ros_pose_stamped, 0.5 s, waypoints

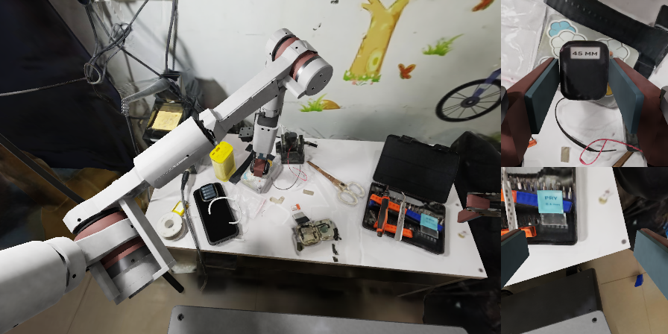R 381 -296 121, 13 -4 -99, -34 -94 0, 77. L 539 121 54, 2 10 -99, 99 -13 0, 39. Camera 191 102 583, 54 7 -84, 7 -100 -4
right_pose: {position: {x: 0.3813, y: -0.2956, z: 0.1205}, orientation: {x: 0.983, y: -0.172, z: 0.067, w: 0.011}}
right_gripper: {position: 0.0772}
left_pose: {position: {x: 0.5391, y: 0.1213, z: 0.0538}, orientation: {x: -0.751, y: -0.659, z: -0.039, w: 0.033}}
left_gripper: {position: 0.0395}

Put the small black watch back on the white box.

right_gripper: {position: 0.0782}
left_pose: {position: {x: 0.5388, y: 0.1203, z: 0.0488}, orientation: {x: -0.750, y: -0.659, z: -0.038, w: 0.033}}
left_gripper: {position: 0.0264}
